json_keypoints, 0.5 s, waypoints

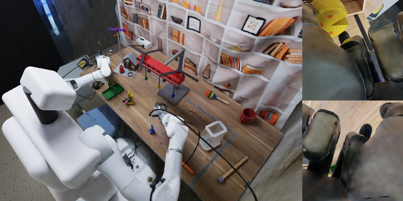R 457 -133 180, 73 11 -67, 6 -99 -10, 22, tips -41 -145 241, -40 -175 241, -18 -139 143, 9 -133 147, 29 -139 138. L 496 563 96, 8 13 -99, 17 98 14, 44, tips -16 148 234, -17 201 233, 1 151 133, 23 148 131, 42 154 122. Camera -56 -562 1185, 42 43 -80, 72 -70 0
{"right": {"points": [369.8, -146.6, 261.1, 456.3, -112.6, 182.4, 458.7, -154.2, 178.2], "thumb": [-41.0, -145.4, 240.9], "index": [-40.1, -175.0, 240.8], "middle": [-17.8, -138.6, 143.2], "ring": [9.4, -133.3, 147.4], "little": [29.1, -138.6, 138.4]}, "left": {"points": [485.8, 547.1, 214.5, 501.4, 593.6, 100.4, 490.6, 531.4, 91.4], "thumb": [-15.7, 148.1, 233.6], "index": [-16.6, 201.4, 233.1], "middle": [1.2, 150.7, 133.0], "ring": [22.8, 147.7, 131.4], "little": [41.7, 153.8, 122.1]}}

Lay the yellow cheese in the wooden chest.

{"right": {"points": [369.8, -146.6, 261.3, 456.1, -111.4, 182.6, 458.6, -155.0, 178.1], "thumb": [-40.7, -146.2, 240.6], "index": [-39.8, -173.9, 240.4], "ring": [9.4, -133.4, 147.3]}, "left": {"points": [483.3, 575.6, 204.1, 487.7, 611.3, 87.2, 491.1, 564.8, 82.5], "thumb": [-15.8, 148.1, 233.6], "index": [-16.8, 202.2, 233.1]}}
